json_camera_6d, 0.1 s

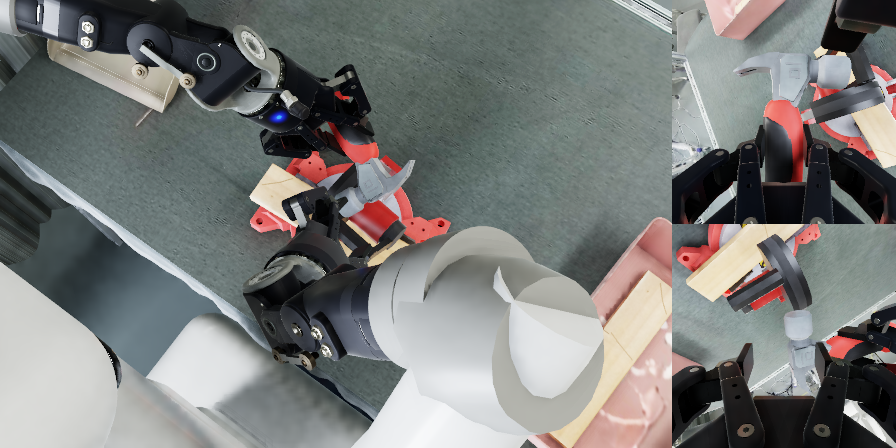R 16 4 830, 30 -34 89, -44 -88 -18, 57. L 19 -102 871, 59 25 77, -75 50 42, 37. Camera 1102, 0 -29 -96
{"right": {"position": [0.016, 0.004, 0.830], "rotation": [-0.844, 0.336, 0.417, -0.441, -0.879, -0.184], "gripper": 0.057}, "left": {"position": [0.019, -0.102, 0.871], "rotation": [0.280, 0.829, -0.485, -0.754, 0.503, 0.423], "gripper": 0.037}}

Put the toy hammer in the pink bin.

{"right": {"position": [0.013, 0.004, 0.829], "rotation": [-0.834, 0.348, 0.428, -0.458, -0.869, -0.187], "gripper": 0.056}, "left": {"position": [0.022, -0.100, 0.869], "rotation": [0.274, 0.832, -0.482, -0.753, 0.497, 0.431], "gripper": 0.000}}
